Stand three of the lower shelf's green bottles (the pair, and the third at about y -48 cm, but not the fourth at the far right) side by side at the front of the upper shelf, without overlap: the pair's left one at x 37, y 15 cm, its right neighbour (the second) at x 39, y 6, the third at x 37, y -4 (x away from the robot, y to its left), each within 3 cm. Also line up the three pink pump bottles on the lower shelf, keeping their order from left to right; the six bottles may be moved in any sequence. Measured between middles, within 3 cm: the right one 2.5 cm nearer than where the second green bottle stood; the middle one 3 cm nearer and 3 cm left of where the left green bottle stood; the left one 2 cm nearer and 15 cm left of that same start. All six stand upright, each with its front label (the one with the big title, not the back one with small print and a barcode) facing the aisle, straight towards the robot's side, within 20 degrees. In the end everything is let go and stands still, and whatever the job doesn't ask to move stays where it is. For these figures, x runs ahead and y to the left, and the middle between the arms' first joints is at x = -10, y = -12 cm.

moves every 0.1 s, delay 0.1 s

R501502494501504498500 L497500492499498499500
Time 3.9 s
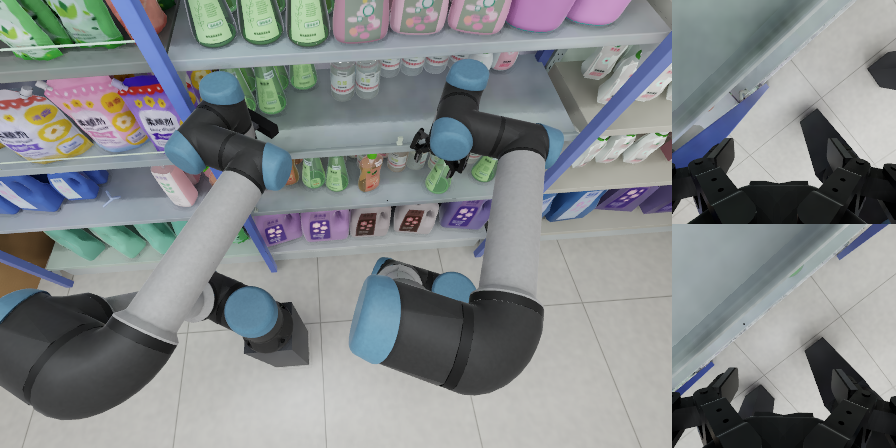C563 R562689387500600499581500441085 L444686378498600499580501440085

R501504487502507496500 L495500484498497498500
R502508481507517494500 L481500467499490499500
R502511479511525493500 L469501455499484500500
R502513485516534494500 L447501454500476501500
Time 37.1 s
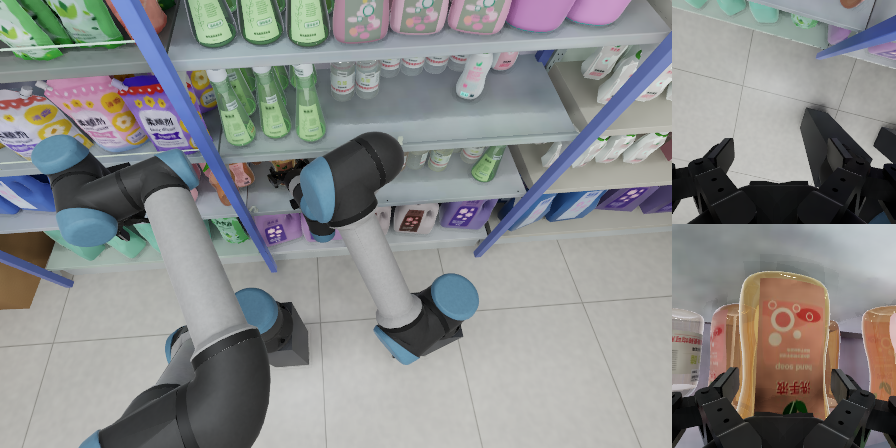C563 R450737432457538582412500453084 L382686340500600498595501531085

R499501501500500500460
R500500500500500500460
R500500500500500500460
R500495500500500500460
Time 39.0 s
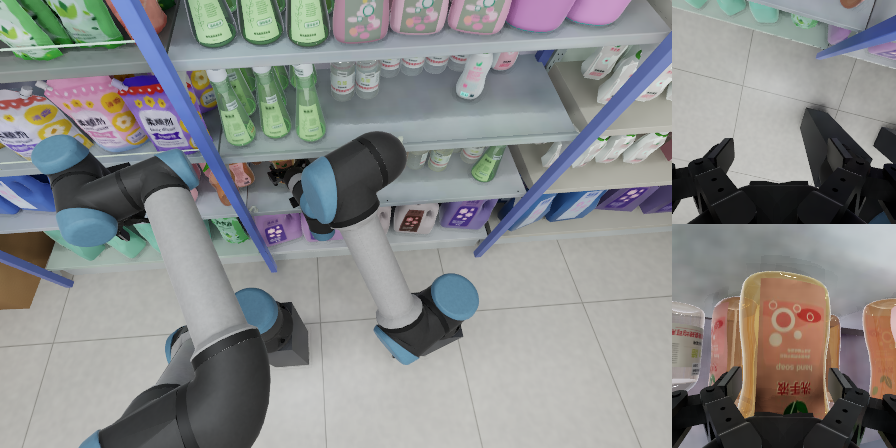C563 R450735432457538582411500453078 L382686340500600498595501531085

R537496487500504500490
R552498488500506500490
R546504494500505500490
R529508499500503500490
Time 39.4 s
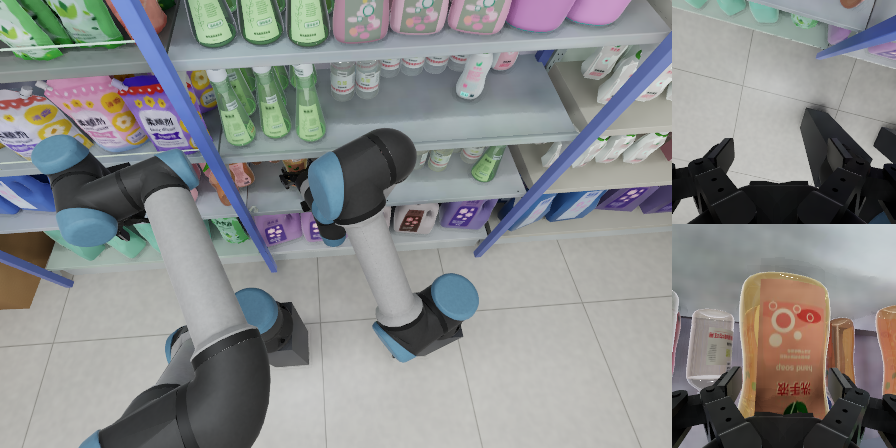C563 R465734427462538584409500459078 L382686340500600498595501531085

R510508502
R505506501
R501504500499500500514
R501504499499500500507
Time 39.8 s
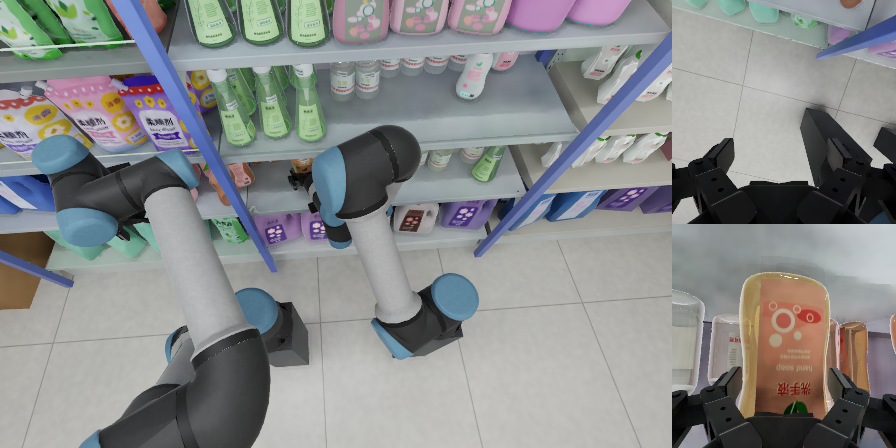C563 R468735428462537585409499459078 L382686340500600498595501531085

R501504499499500500507
R500503500
R500503500
R500503500
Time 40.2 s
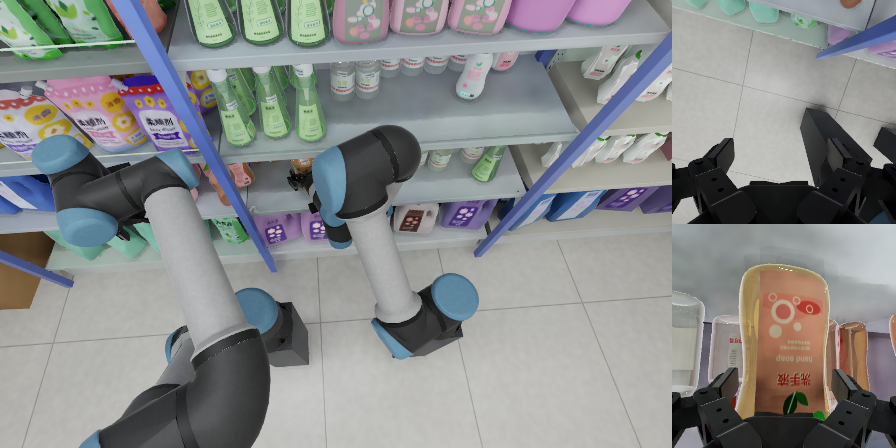C563 R468736427462538584409499459085 L382686340500600498595501531085

R500503500
R500502500
hold
hold
hold
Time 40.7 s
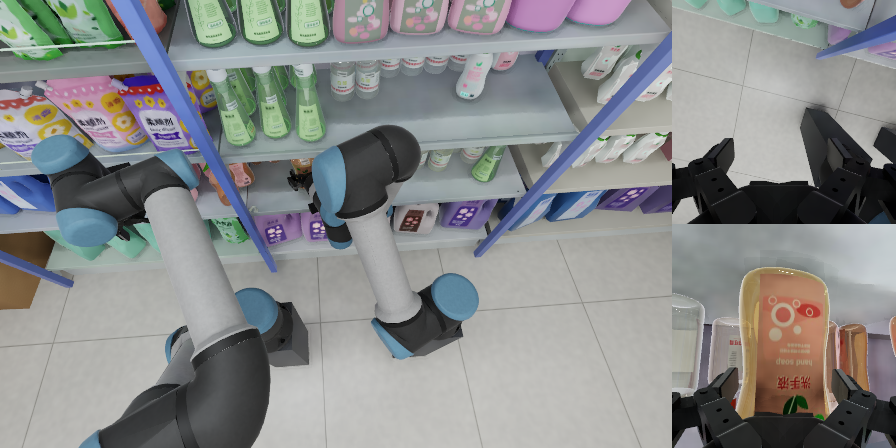C563 R468736427462538584409499459085 L382686340500600498595501531085

hold
R503501494
R506500488
R510500477
R512499472
R505499460
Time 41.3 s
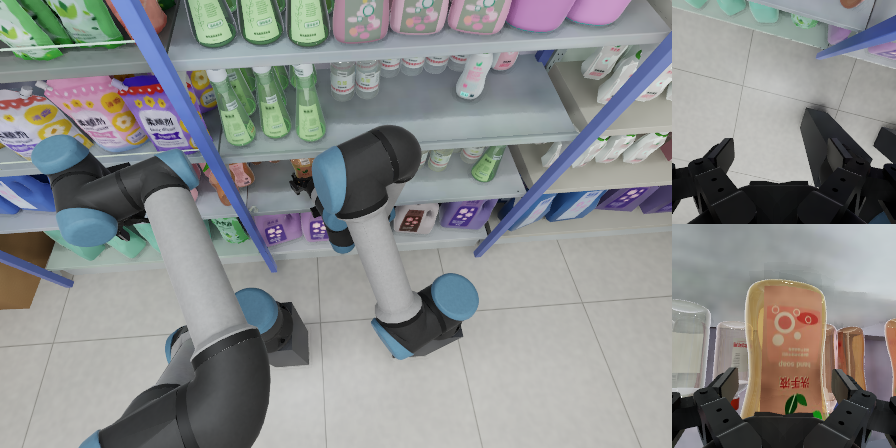C563 R471737421462538584409499459085 L382686340500600498595501531085

R498498454
R474500458500494500500
R457502469499490500500
R436506489498483499493
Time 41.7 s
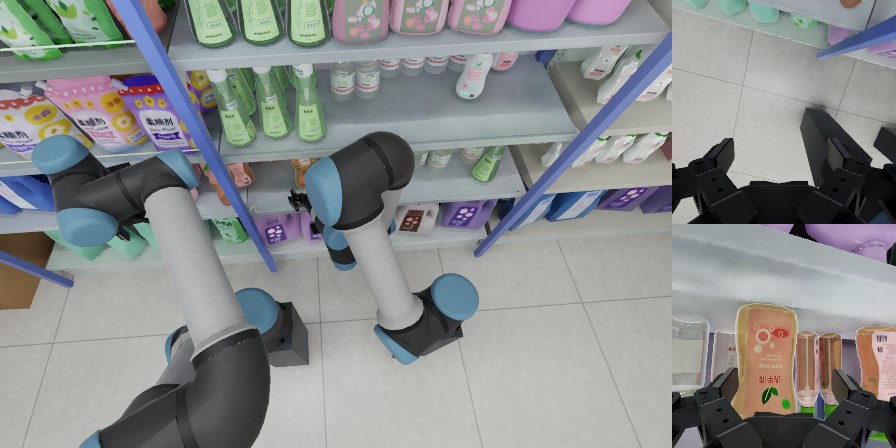C563 R464737407457539582411499454085 L382686340500600498595501531085

R429509500497481498493
R426514516497478498491
R429517522496479498500
R438520529497481498500
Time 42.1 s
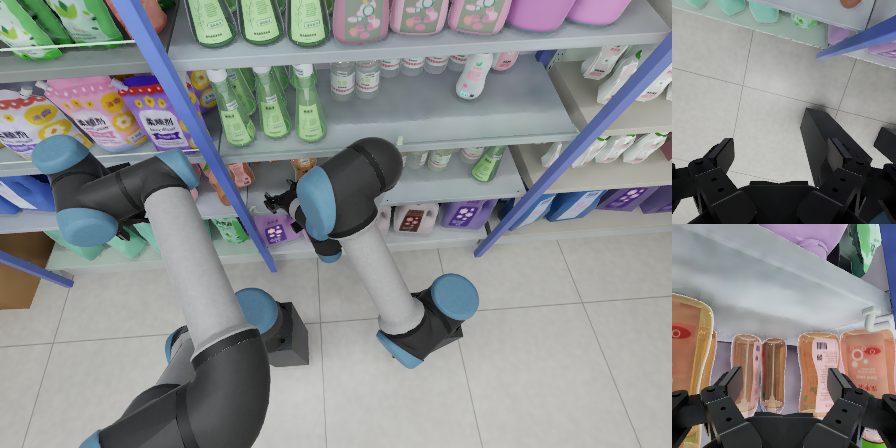C563 R439742410440543567425498434075 L382686340500600498595501531085

R446521531497483497500
R464517525499488498500
R477512518499492498500
R491505508500497499500
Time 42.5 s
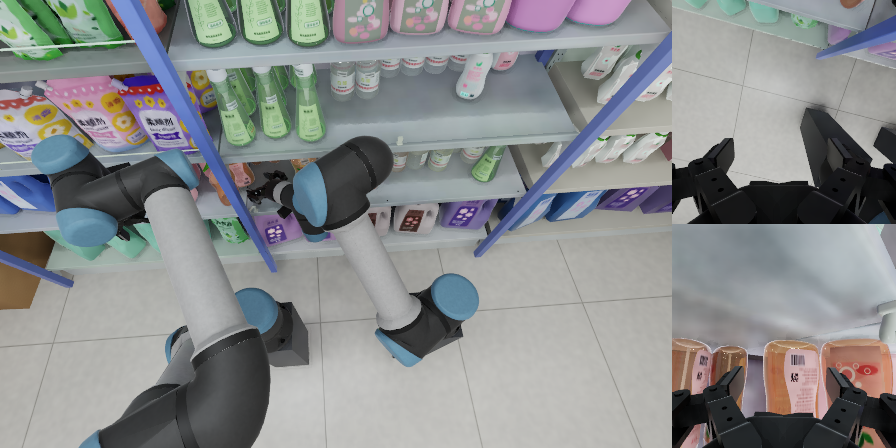C563 R424748419431546555437498422075 L382686340500600498595501531085

R496502504
hold
hold
R493506500499499499500
R486512500
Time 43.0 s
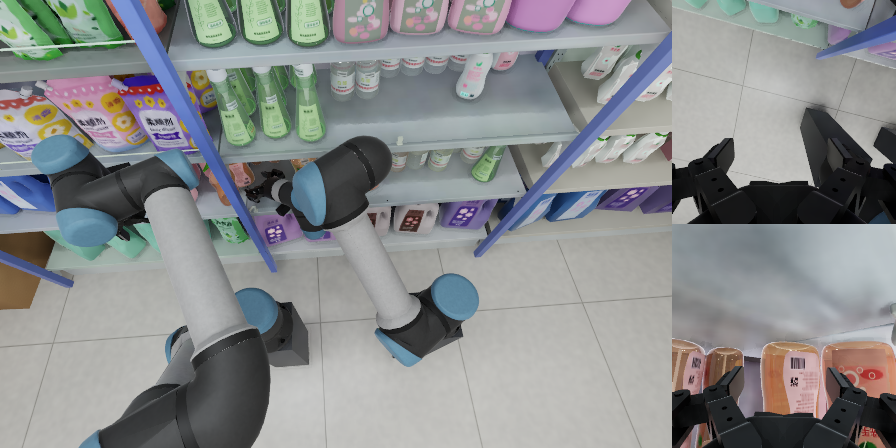C563 R422749420430547554438498422075 L382686340500600498595501531085

R481514502
R481512503
R487506506
R493503508
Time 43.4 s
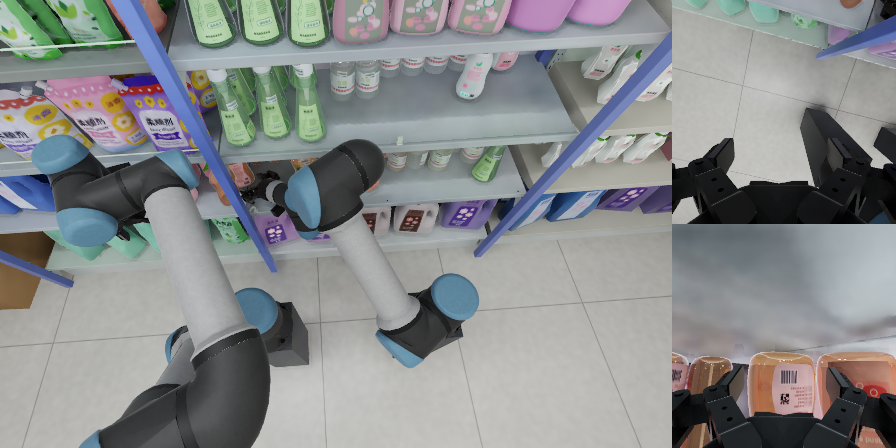C563 R416753422430548553439498421075 L382686340500600498595501531085

R498501511
R498501514
R497501515500502500500
R497501516500504499500
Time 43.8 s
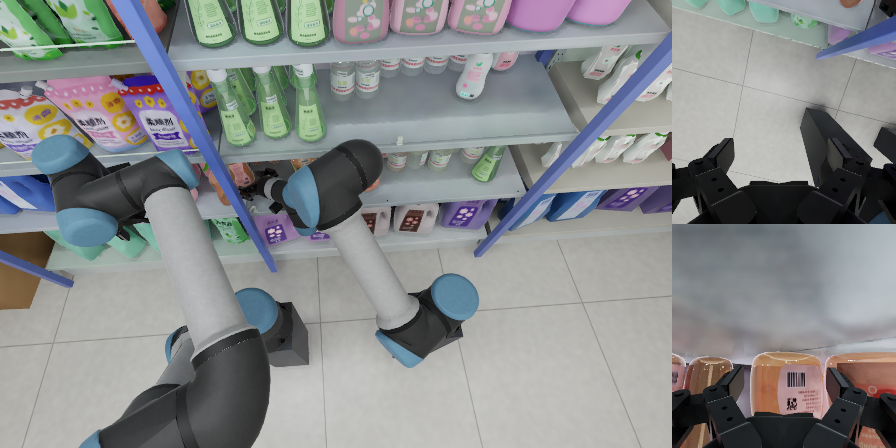C563 R415753426430548554438498421075 L382686340500600498595501531085

R497501515500507499500
R496501515500508499500
R496501513500508500500
R496501512500507500500
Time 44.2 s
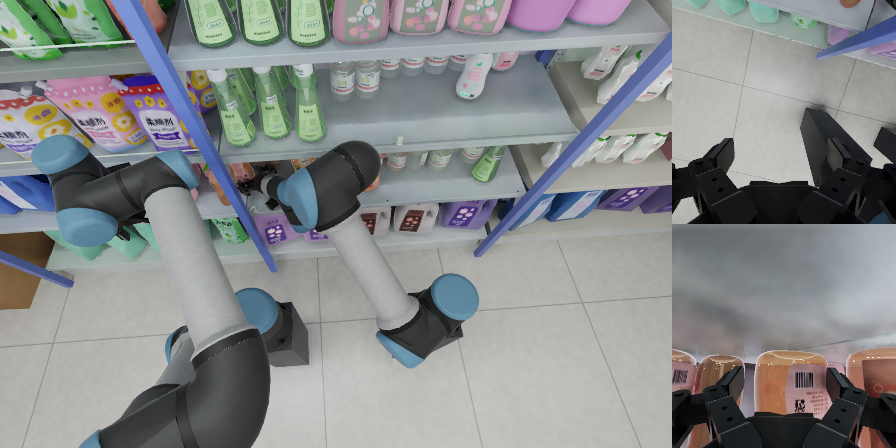C563 R414753432436548560431499427075 L382686340500600498595501531085

R497501509500506500500
R497501506500504500500
R499501503
hold
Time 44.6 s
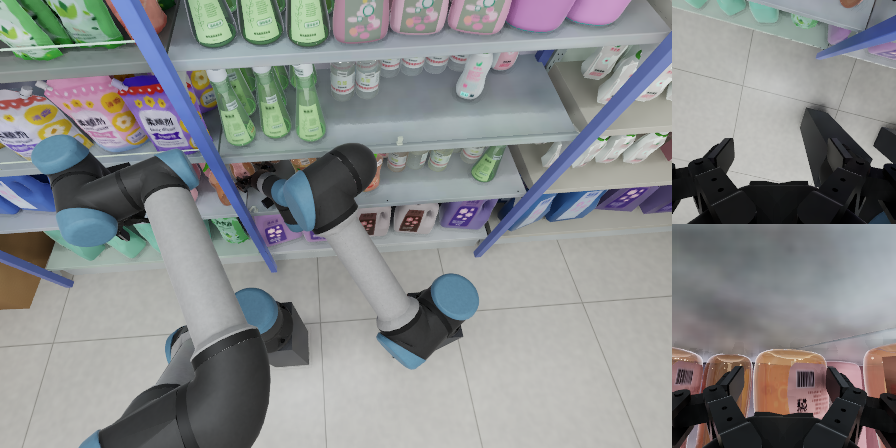C563 R413753434440548563427499431075 L382686340500600498595501531085

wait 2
R498501499
R497501499
R497501499500500500493
R497500499500500500493
R500500497500503500489
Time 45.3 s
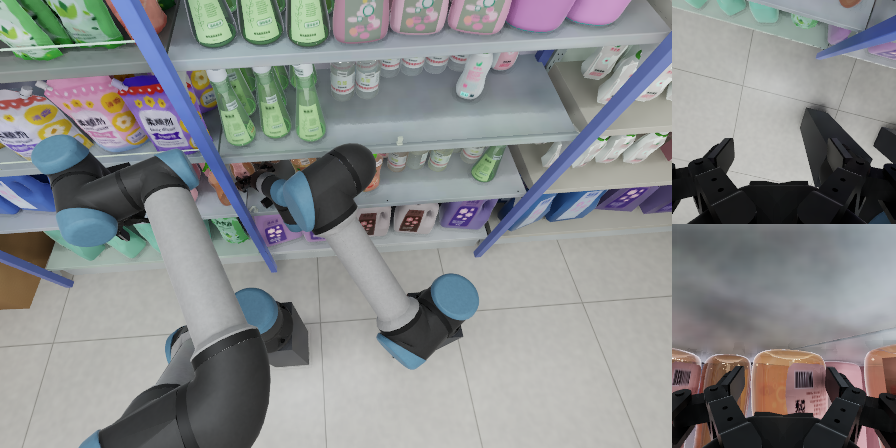C563 R413753434440548564427499432068 L382686340500600498595501531085

R504500496500506500495
R507500494500508500491
R508500494500508500495
R507498493500509500492
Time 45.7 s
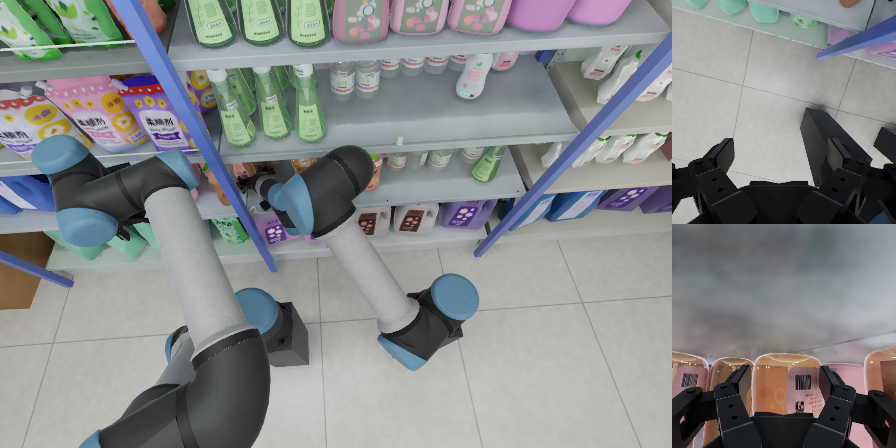C563 R415754433445549568422499438059 L382686340500600498595501531085

R507497494500509500500
R506496495500508500495
R500500500500500500500
R500500500500500500500
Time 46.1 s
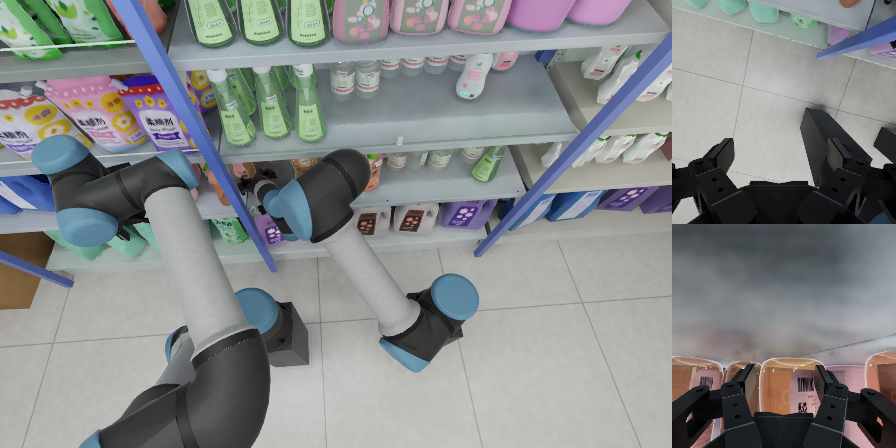C563 R416754432451549572417499444054 L382686340500600498595501531085

hold
R502498499
R500497500
R500497499
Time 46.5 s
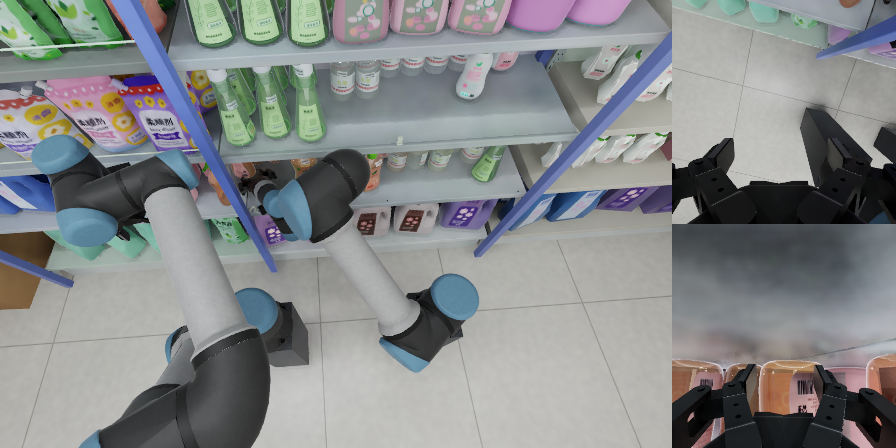C563 R417754432451549572417499445054 L382686340500600498595501531085

R500498499
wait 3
R498496501501498501504
R496494501502495502500
R494494503502494502509
R494495504501494501506
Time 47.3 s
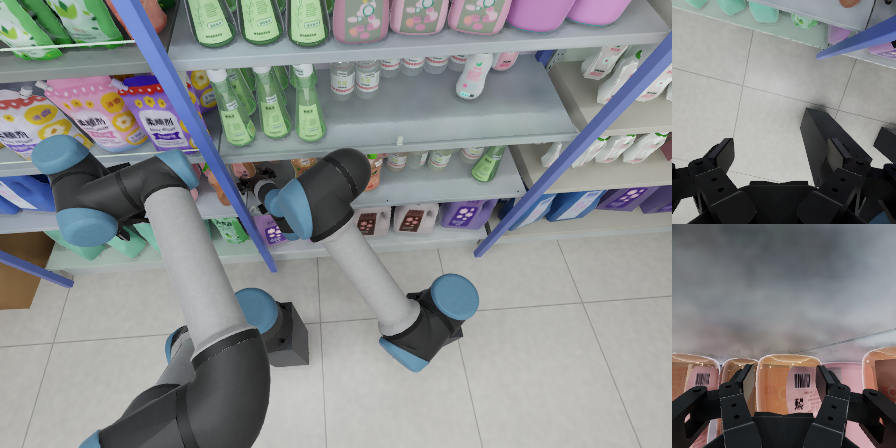C563 R415752432447547571419499441058 L382686340500600498595501531085

R493498507500494500510
R493499508500493500505
R493499508500493500510
R494501507500494500505
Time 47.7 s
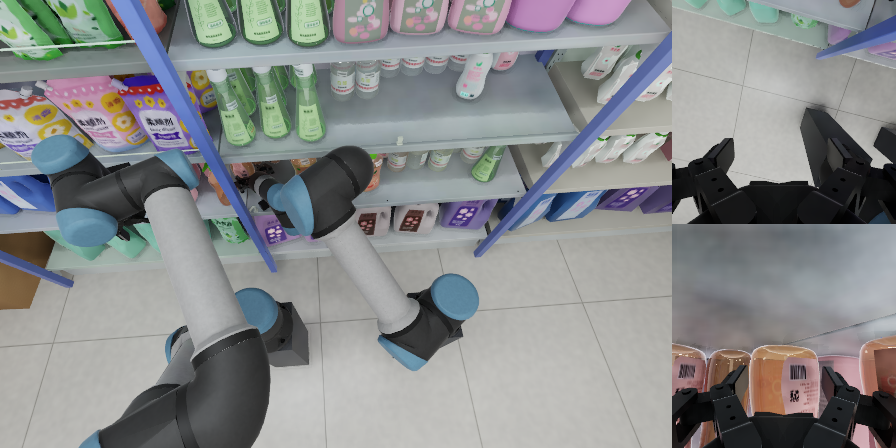C563 R413751434441546566425498434069 L382686340500600498595501531085

R496503504500496499500
R499503502
R502504498
R502503495499499500500
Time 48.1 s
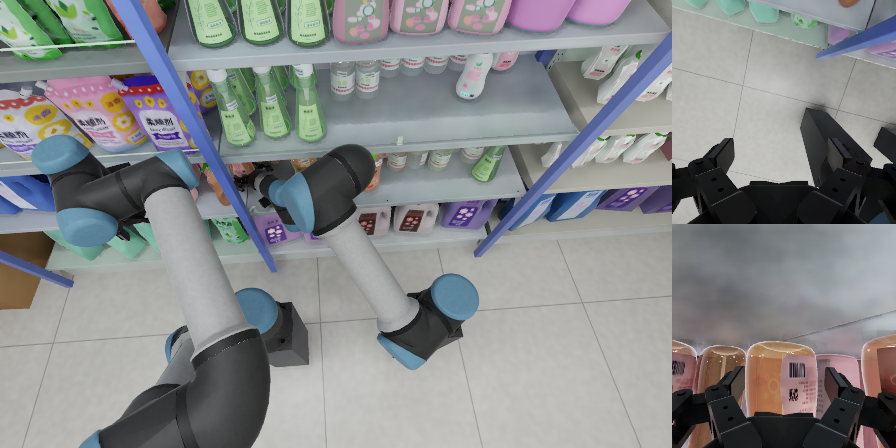C563 R412751434439547564427499432073 L382686340500600498595501531085

R503502493500498500494
R503501491500497500494
R503501491500497500492
R503501491500497500500
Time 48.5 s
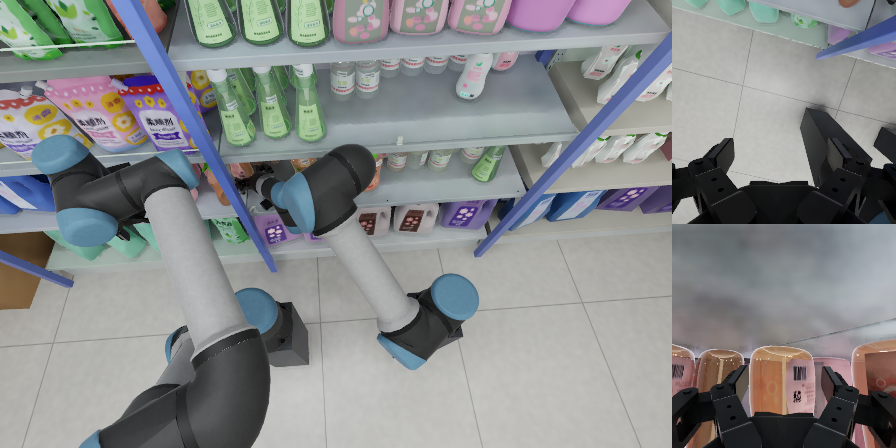C563 R412752431437547562429499429067 L382686340500600498595501531085

R503500492500497500495
R504500492
R503500495
R502500498
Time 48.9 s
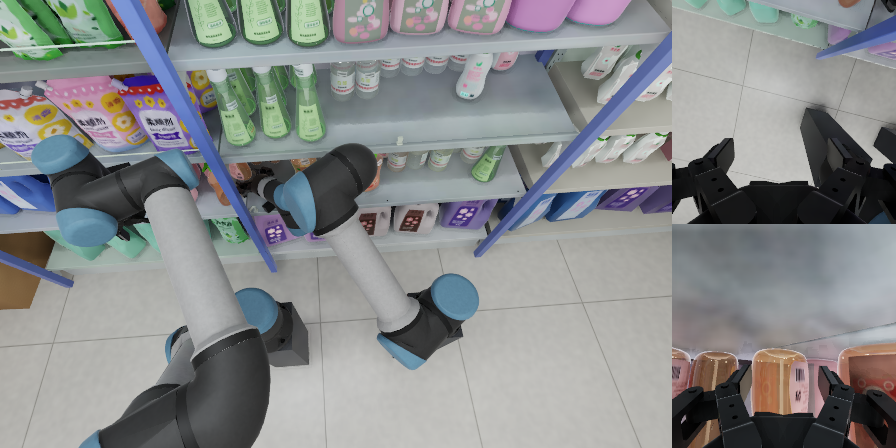C563 R413752428436547560431499427062 L382686340500600498595501531085

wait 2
R499500504500499500500
R497499507
R495499511
R495501512
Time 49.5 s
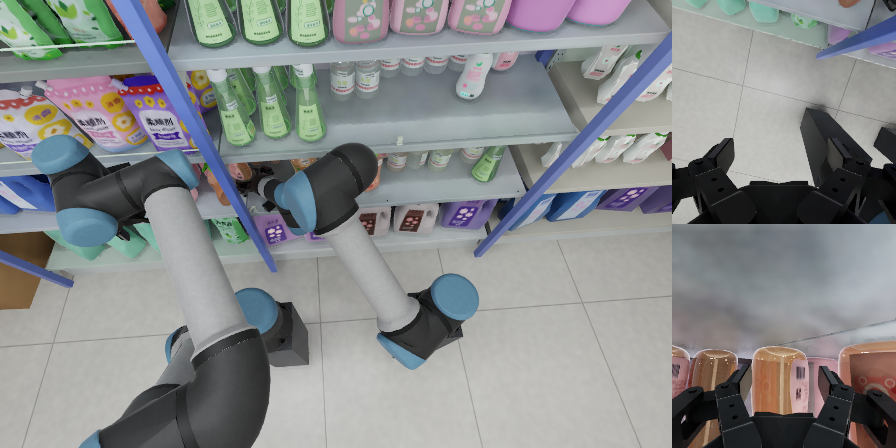C563 R412751429435547560432499427062 L382686340500600498595501531085

R495503512
R495504511499499500500
R495504510
R494504509
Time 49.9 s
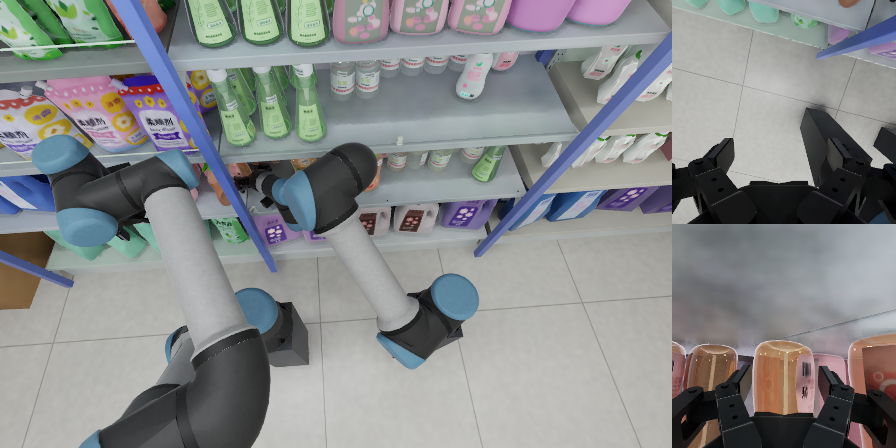C563 R410750433434547559433498426062 L382686340500600498595501531085

R494504508
R495505507
R496505506500499499500
R497505504
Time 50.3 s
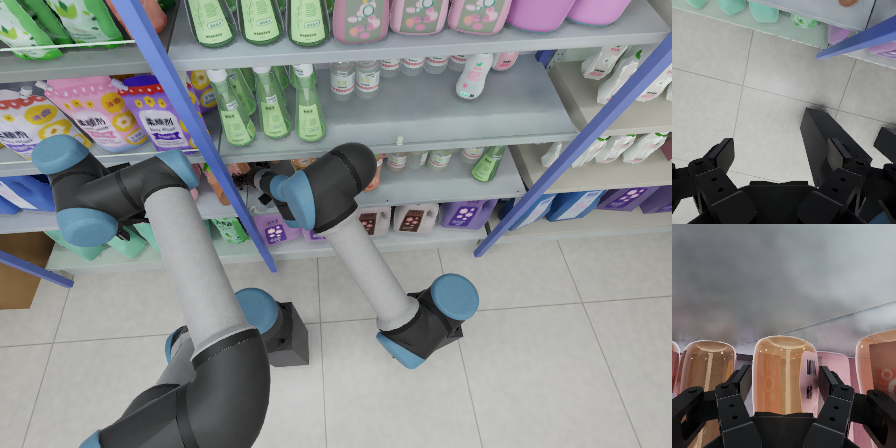C563 R408750435434547559433498426062 L382686340500600498595501531085

R498505503
R499505502
R500505502
R500505501
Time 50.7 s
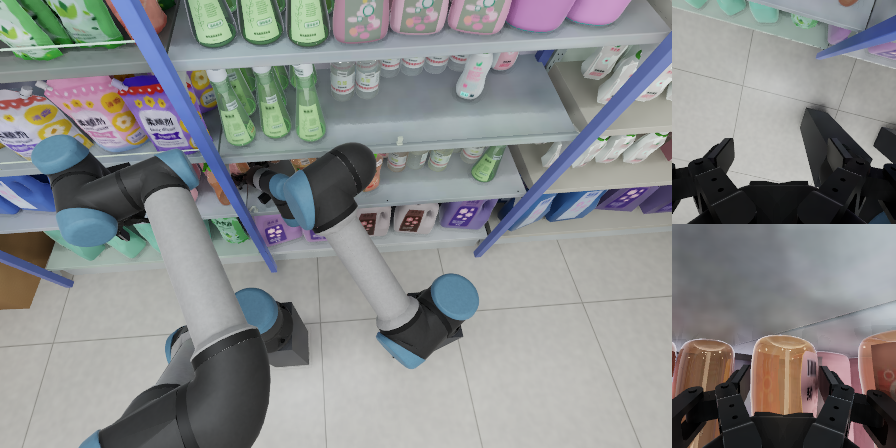C563 R408751435434547559433499426062 L382686340500600498595501531085

R500505501
R500505501
R500503501
hold
hold
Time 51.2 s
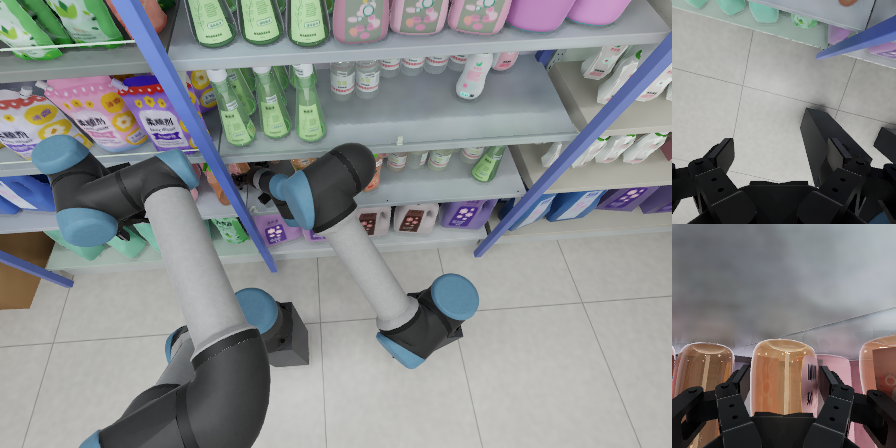C563 R407751435434547558433499426062 L382686340500600498595501531085

hold
R500500500499500500493
R500500500499500500493
R501500500500500500494
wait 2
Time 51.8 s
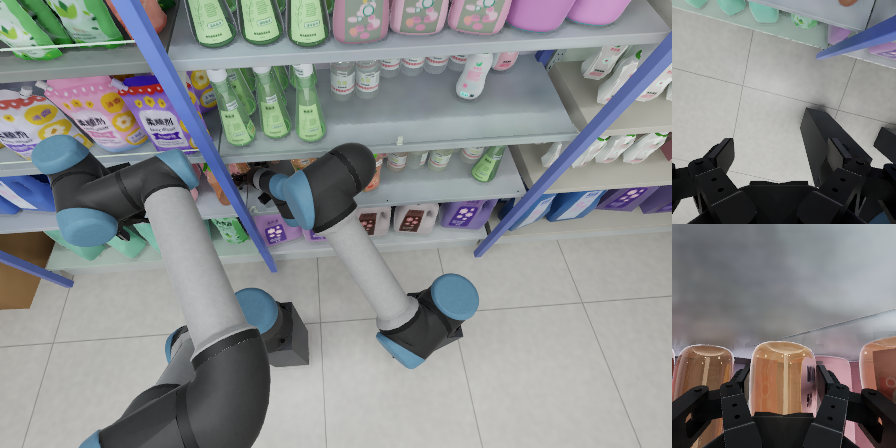C563 R408752435434547558433499425056 L382686340500600498595501531085

hold
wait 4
R500499500500500500489
R500499500500500500489
R500499500500500500460
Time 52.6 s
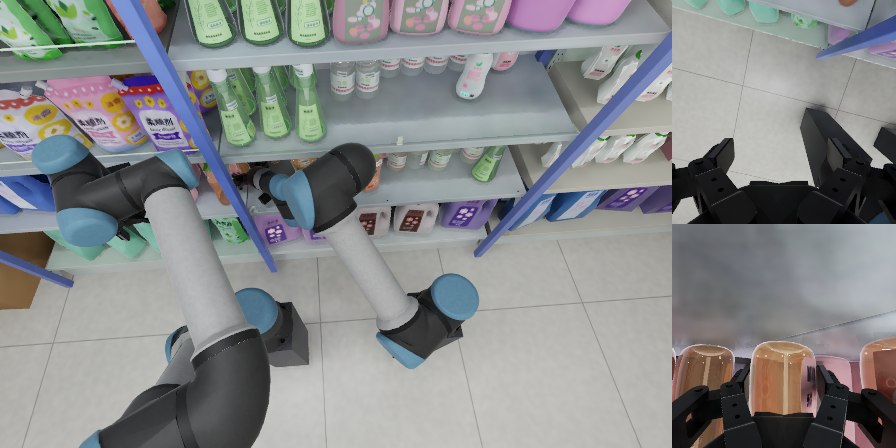C563 R408752435434547558433499426056 L382686340500600498595501531085

R500499500500500500460
R500499500500500500460
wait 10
R505498498
R511497496
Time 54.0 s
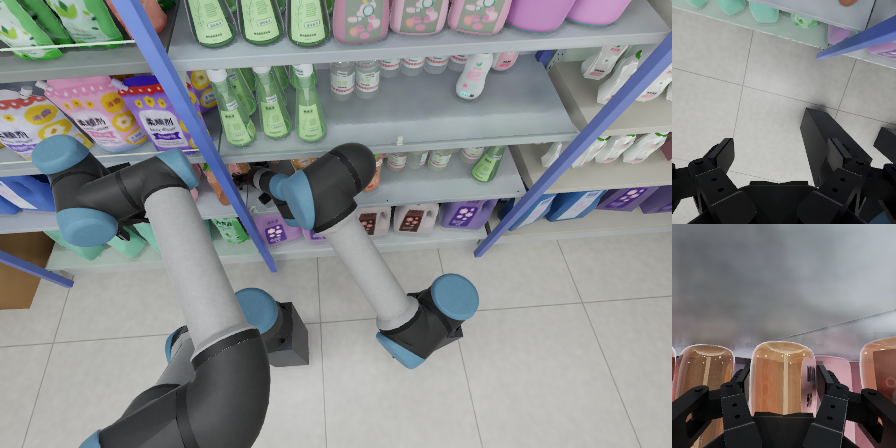C563 R409752435434548558433499426056 L382686340500600498595501531085

R520496491500502500490
R524496487500504500490
R528496483500507500490
R529496482500507500490
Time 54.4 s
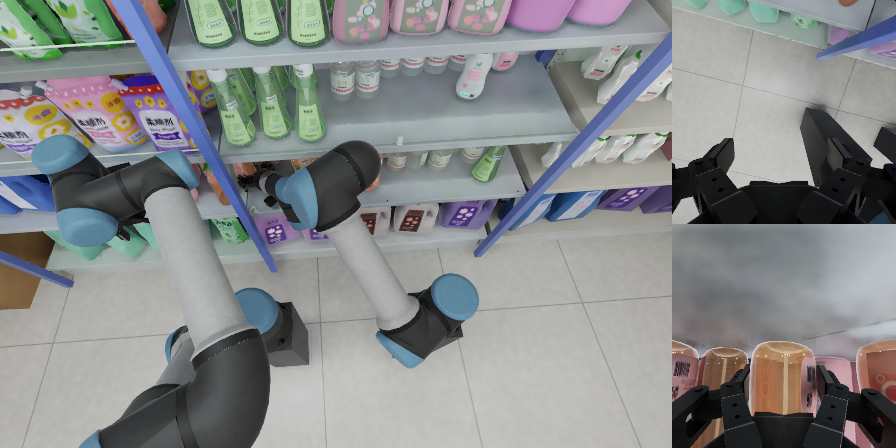C563 R416751431437548561430499428056 L382686340500600498595501531085

R530496481501508500490
R530496481501507500490
R525497484501506501490
R520497486500505501490
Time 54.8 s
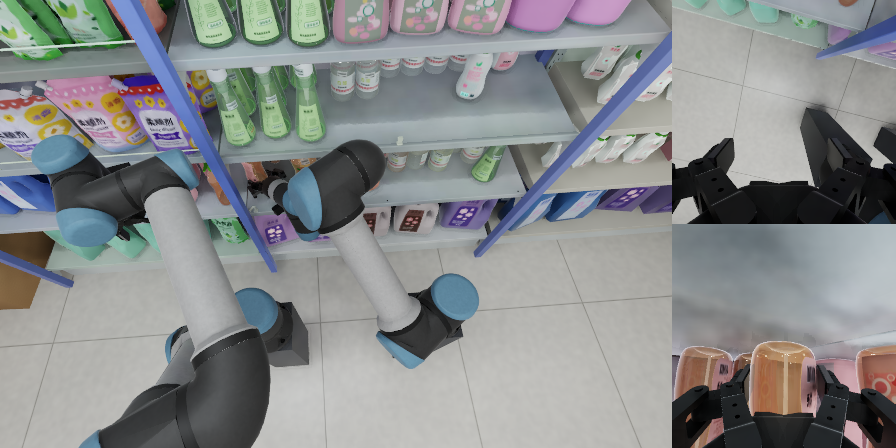C563 R427750425443548567424499435056 L382686340500600498595501531085

R510498492
R504498496
hold
hold
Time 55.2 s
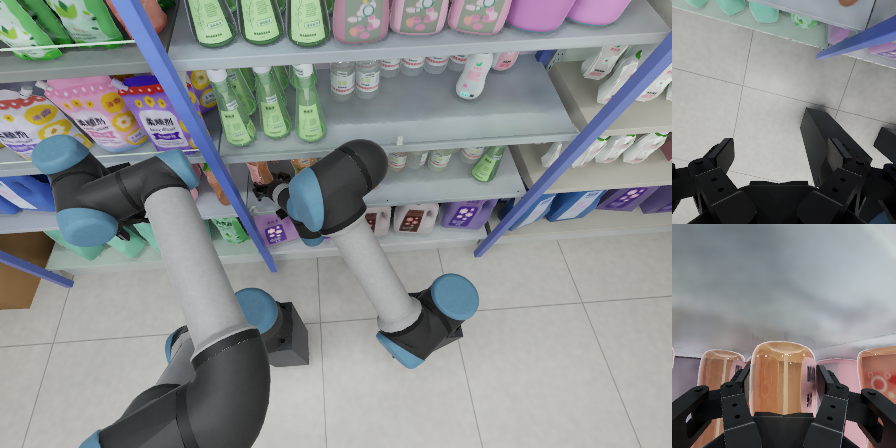C563 R430749423444548568422499437056 L382686340500600498595501531085

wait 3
R503500495500503500490
R506499490500506500490
R516497477500514499490
R524496467500521499490
R533496462500528499490
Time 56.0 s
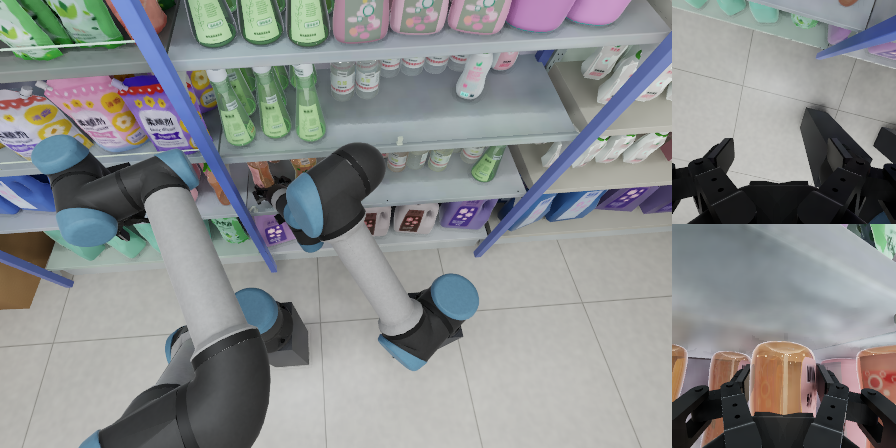C563 R435749416456548576414499450056 L382686340500600498595501531085

R538497463500531500490
R542498471500532499490
R544499476500532499490
R545500484500532499490
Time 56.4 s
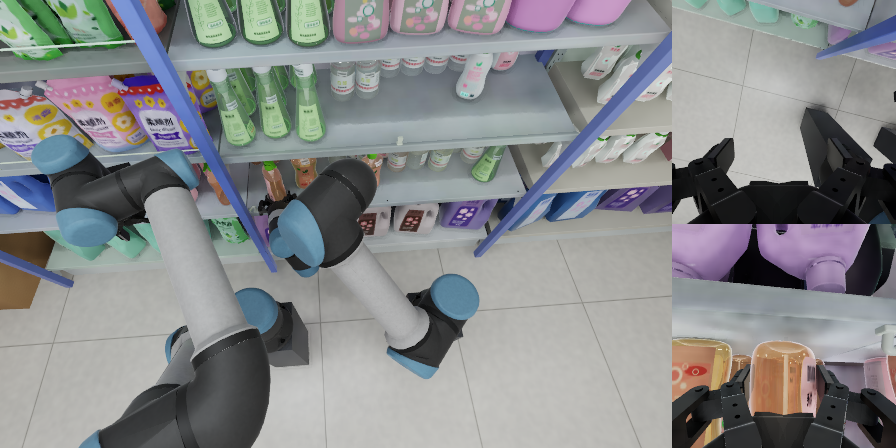C563 R449748405489548587401500487056 L382686340500600498595501531085

R546500486500532499490
R548500489500532499490
R548500490500532499490
R547501497500531500490
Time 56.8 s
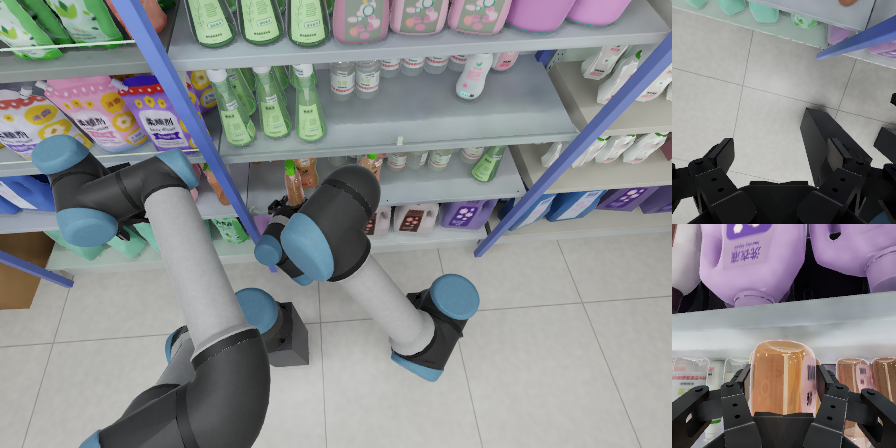C563 R466748401524548584404501527056 L382686340500600498595501531085

R545501503500530499490
R541502513500528499490
R538502520500526499490
R526505519500519500490
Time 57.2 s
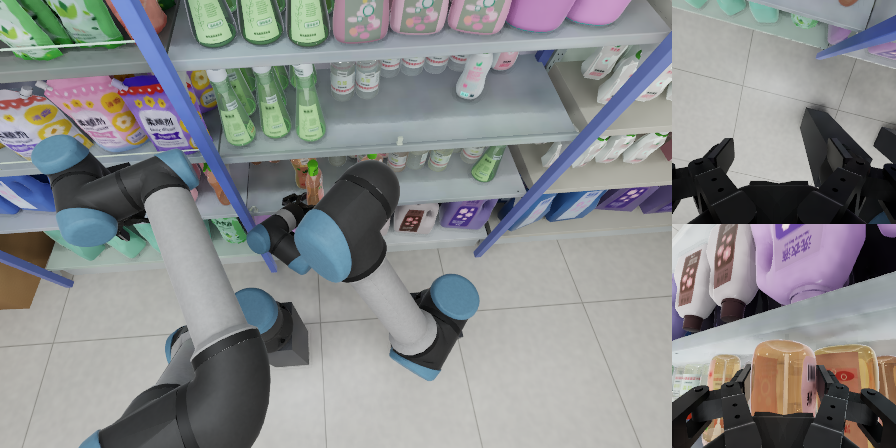C563 R480748404553548570419502559055 L382686340500600498595501531085

R517507513500512500490
R507506506500505500490
R504505503
R501503501500500499530
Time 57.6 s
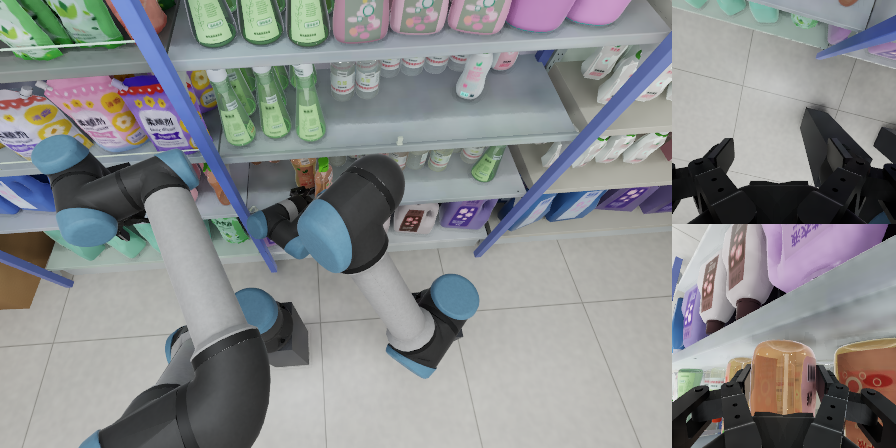C563 R484750407559548565426501567055 L382686340500600498595501531085

R501503500500500499530
R501503500500500499530
R501503499499500499522
R501503499499500499510
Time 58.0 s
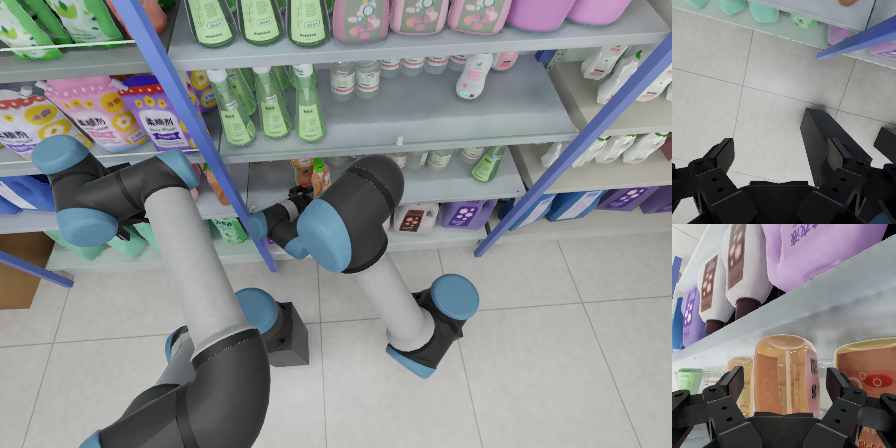C563 R484750407559548565426501567085 L382686340500600498595501531085

hold
hold
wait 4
R497493498
R495487496
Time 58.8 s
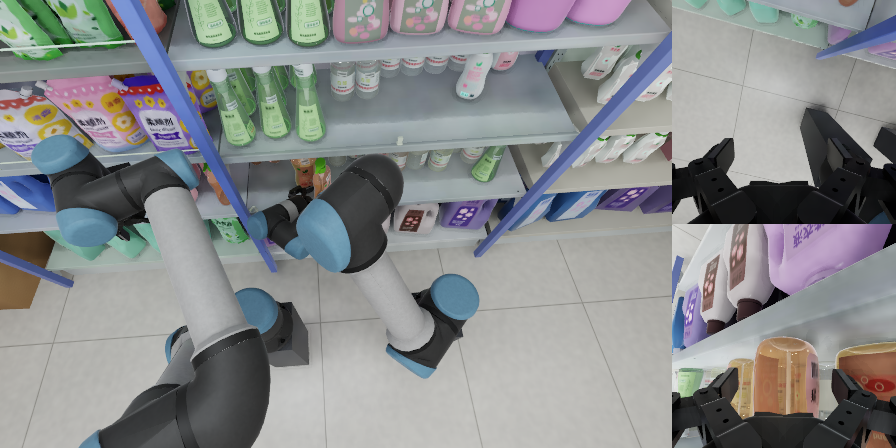C563 R485750407560548565426502567085 L382686340500600498595501531085

R490472492
R487463490
R488465490500496502500
R492476492499493502500
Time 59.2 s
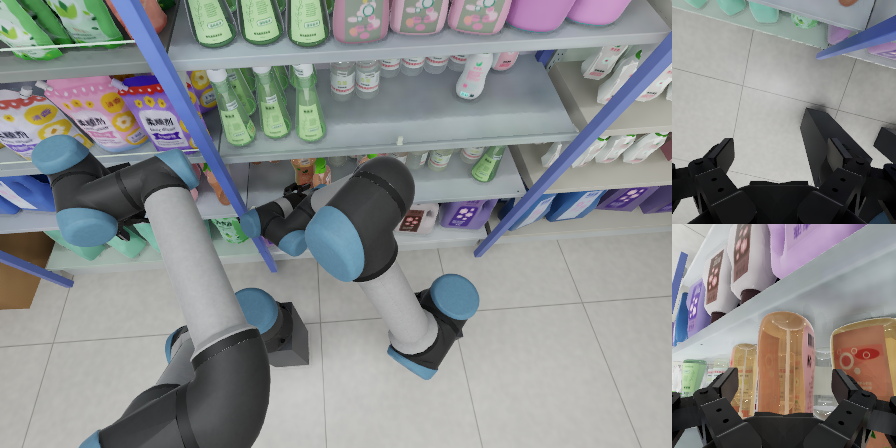C563 R481740404559548565426502567085 L382686340500600498595501531085

R498490493498487503500
R500494493497484503500
R503498493496479504500
R503498493495477504500
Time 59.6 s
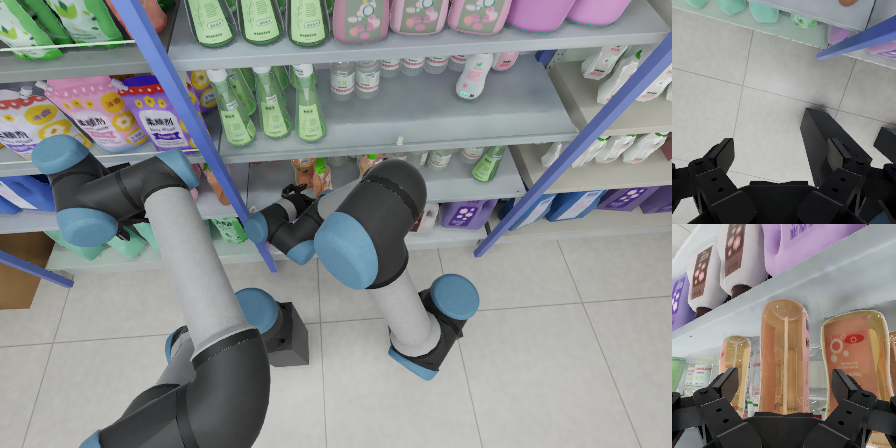C563 R480737402545552573414501552085 L382686340500600498595501531085

R505499493494473503500
R505498493494470502500
R507497494496465501500
R508497495498462501500
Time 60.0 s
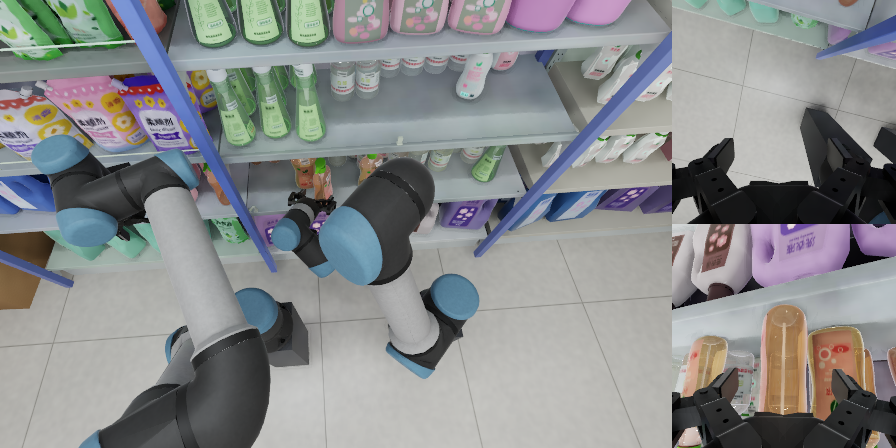C563 R482738399514559580401501517085 L382686340500600498595501531085

R511498497502461501500
R511498499504461502500
R512499500507464502500
R511499501507466503500
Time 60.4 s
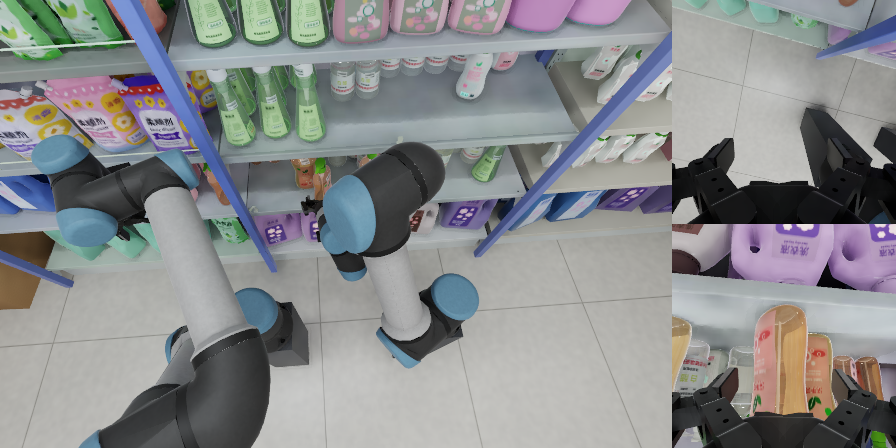C563 R486737399469554578407499464085 L382686340500600498595501531085

R510500502507470504500
R509499504506471504500
R507500506506472505500
R507499508506471505500
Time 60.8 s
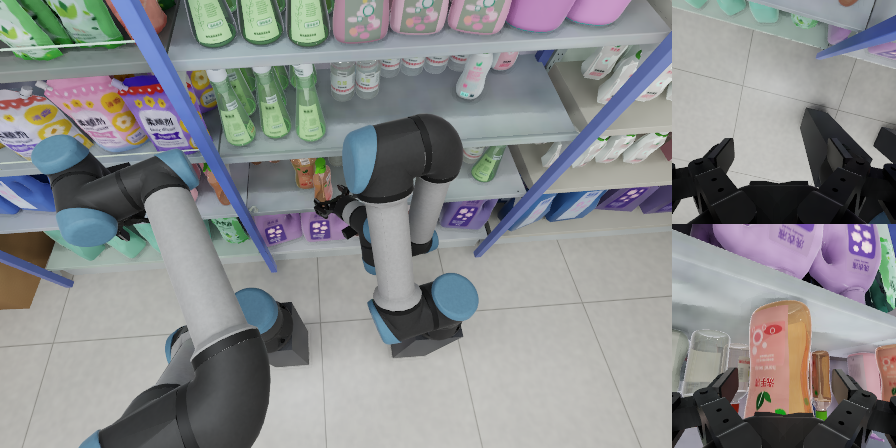C563 R488737401443546567423499436085 L382686340500600498595501531085

R506499508505472506500
R506498509505473506500
R504499507503480505500
R503499505502487503500
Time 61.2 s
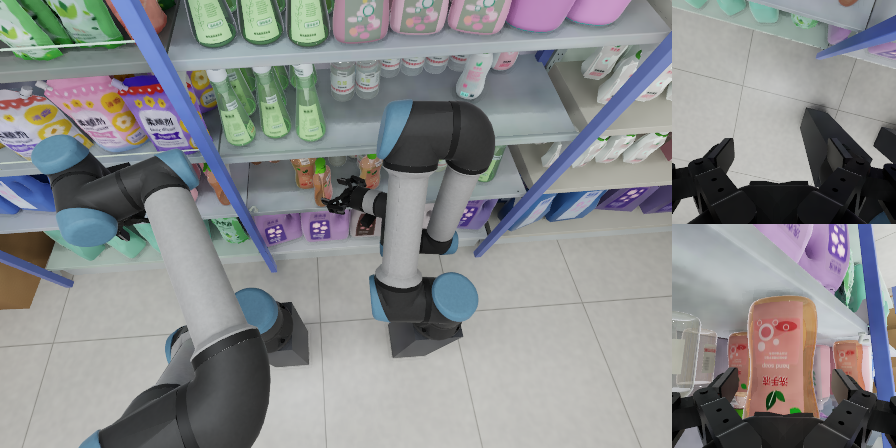C563 R490737404420538547449498414085 L382686340500600498595501531085

R501499501501495501500
hold
hold
hold
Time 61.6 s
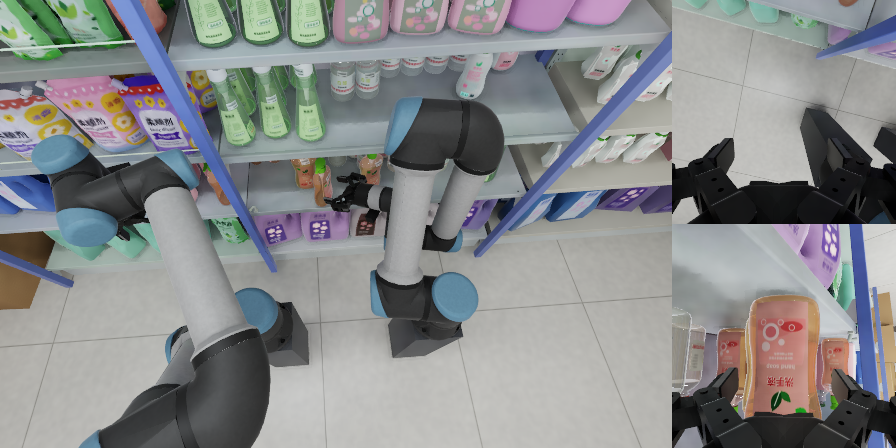C563 R490737404418537543453498412085 L382686340500600498595501531085

hold
R495499504
R491500507
R483500510
R480501510
